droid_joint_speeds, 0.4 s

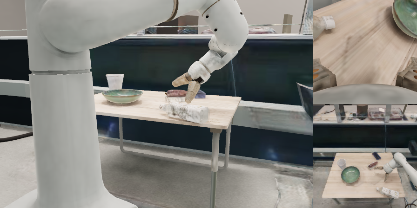R joints -30 72 63 46 -12 92 -127, 546 -178 68, -23 68 -70, 74 59 34, 158. Camera -550 -470 268, 92 34 -21, 34 -94 0

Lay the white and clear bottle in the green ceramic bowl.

[-0.21, -0.40, -0.07, 0.56, 0.04, -0.40, 0.55, 0.00]
